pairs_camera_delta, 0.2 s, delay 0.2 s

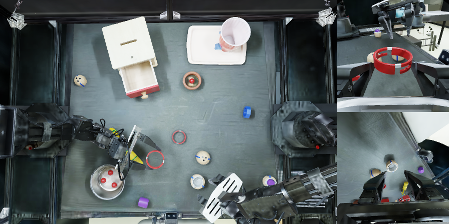R 124 257 741, -26 16 95, -68 67 -30, 52. L -45 154 737, 90 42 9, -42 91 -7, 56. Camera 849, -1 -8 -100

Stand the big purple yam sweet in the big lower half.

R: position x=-57 y=+13 z=-3 rotation rx=+2.3 ry=-4.4 rz=-9.2 grip=+1 | L: position x=+0 y=+0 z=+0 grip=-40
